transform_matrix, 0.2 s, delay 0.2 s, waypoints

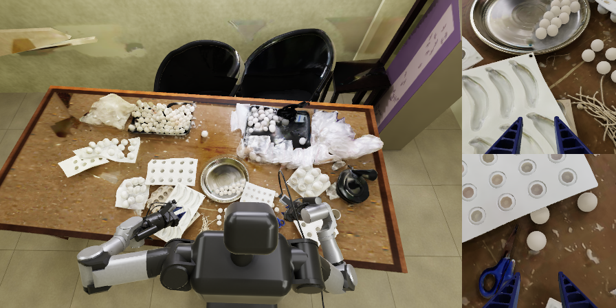R 296 -243 78, 32 38 -87, 78 -63 0, 37. L 276 298 135, 54 -58 -61, -73 -68 0, 31. Camera -90 9 1426, 48 3 -88, 1 -100 -2
right matrix: 0.546 0.776 0.317 0.296 0.673 -0.631 0.385 -0.243 0.499 0.004 -0.867 0.078; gripper: 0.037
left matrix: 0.411 -0.734 0.540 0.276 -0.450 -0.679 -0.581 0.298 0.793 -0.004 -0.609 0.135; gripper: 0.031

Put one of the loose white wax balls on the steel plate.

right matrix: 0.552 0.769 0.322 0.304 0.667 -0.639 0.383 -0.227 0.500 0.003 -0.866 0.049; gripper: 0.036
left matrix: 0.412 -0.734 0.540 0.275 -0.449 -0.679 -0.580 0.298 0.793 -0.004 -0.609 0.134; gripper: 0.030
